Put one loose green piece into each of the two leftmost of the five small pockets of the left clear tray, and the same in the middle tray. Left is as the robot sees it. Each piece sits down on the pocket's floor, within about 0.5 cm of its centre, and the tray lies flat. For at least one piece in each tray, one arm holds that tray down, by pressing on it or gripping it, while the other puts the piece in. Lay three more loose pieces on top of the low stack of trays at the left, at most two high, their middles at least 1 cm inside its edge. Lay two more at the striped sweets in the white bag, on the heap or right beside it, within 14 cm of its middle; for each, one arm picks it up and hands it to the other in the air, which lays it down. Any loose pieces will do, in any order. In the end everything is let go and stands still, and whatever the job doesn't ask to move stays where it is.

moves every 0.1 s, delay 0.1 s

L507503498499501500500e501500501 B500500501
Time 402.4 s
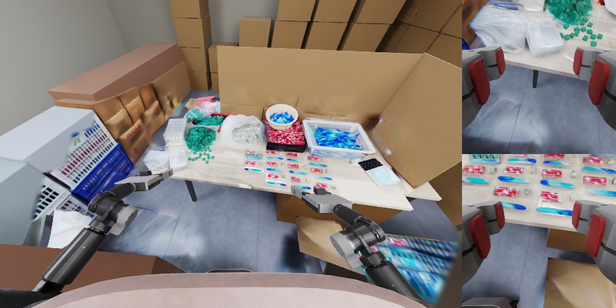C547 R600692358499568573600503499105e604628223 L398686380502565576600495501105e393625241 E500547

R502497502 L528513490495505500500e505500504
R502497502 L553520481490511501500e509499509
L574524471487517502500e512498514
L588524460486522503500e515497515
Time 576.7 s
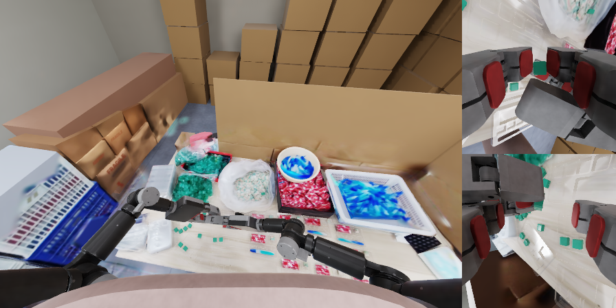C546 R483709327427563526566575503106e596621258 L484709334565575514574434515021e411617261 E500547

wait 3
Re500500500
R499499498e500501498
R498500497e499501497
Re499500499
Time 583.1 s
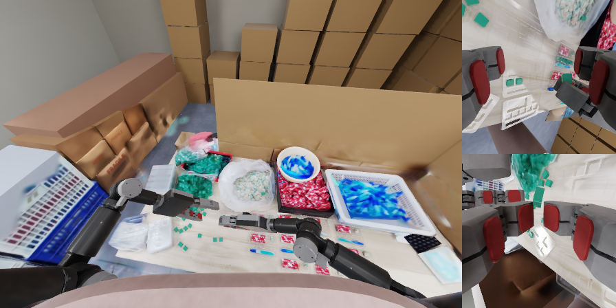C546 R491697323427563526566575503014e603624249 L474697336565575514574434514106e406618261 E500547

hold
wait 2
R505503508500502500500e500499501
R518509531498509499500e497499505
R536516557496518498500e492497509
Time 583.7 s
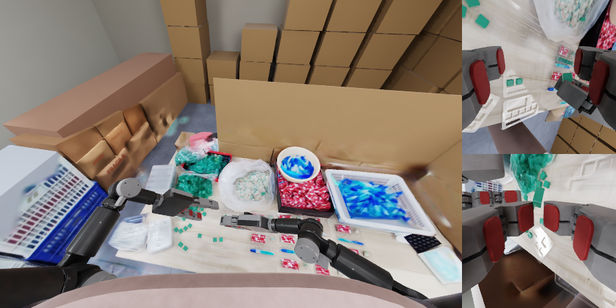C546 R494699326428564528566575500014e603624249 L473697336565575514574434514106e405618261 E500547

R551519574495525499500e488496513
R561522577493529500500e486495515
R567523572491532502500e483493517
R564524560489532504500e481492517
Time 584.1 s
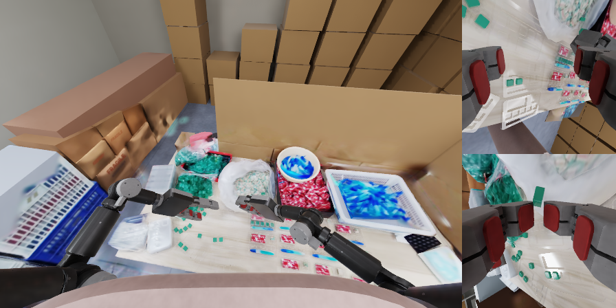C546 R517708356444568547560573467014e598622254 L473697336565575514574434514106e405618261 E500547

R554524542489529506500e481491517
R543522527490526508500e483491514
R529521514490521508500e485492512
R516515506492516507500e488493509
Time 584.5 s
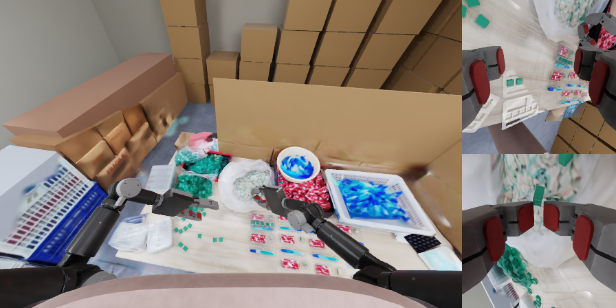C546 R539719372459572556533569435014e591618260 L473697336565575514574434514106e405618261 E500547

R506508502496509504500e492496504
R501503500498503501500e497498501
hold
hold
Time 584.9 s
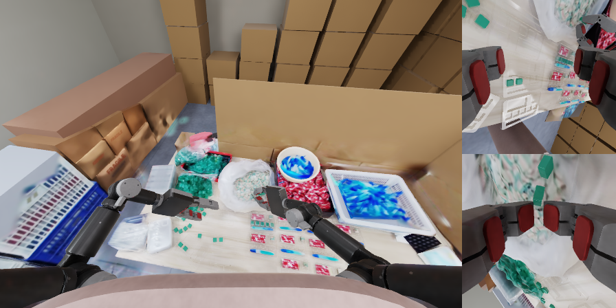C546 R542722373462574556521566428014e588617262 L473697336565575514574434514106e405618261 E500547

hold
hold
R500505500
R500510500
R500510499
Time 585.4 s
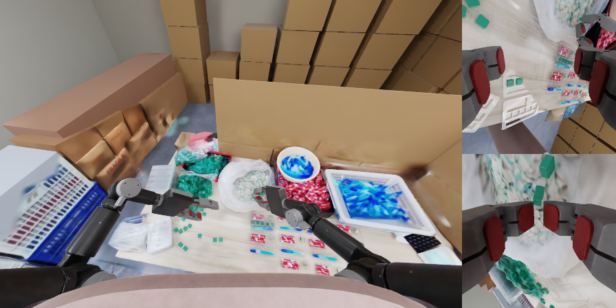C546 R542723373462574556521566428014e588616264 L473697336565575514574434514106e405618261 E500547

R501508500
R500503500500500500516
R500498500500500500516
R500495500500500500510
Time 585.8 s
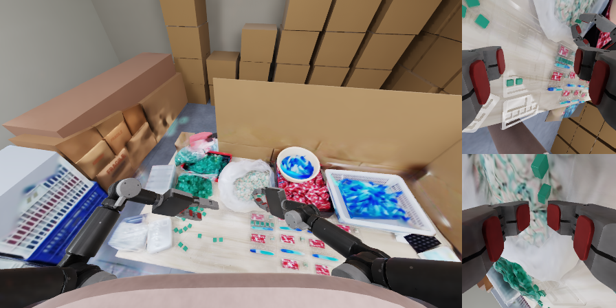C546 R542725373462574556521566428027e588615266 L473697336565575514574434514106e405618261 E500547

R500494499500500500505
R503488496
R506484491
R505482492500500500540
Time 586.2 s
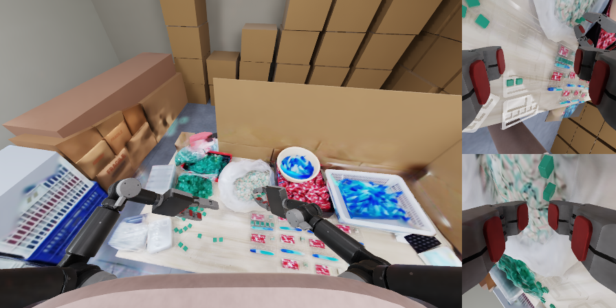C546 R542721372462574556521566428034e589617261 L473697336565575514574434514106e405618261 E500547

R504480494500500500540
R503478495500500500540e508507486
R503479495500500500533e509506487
R504480495501500500515
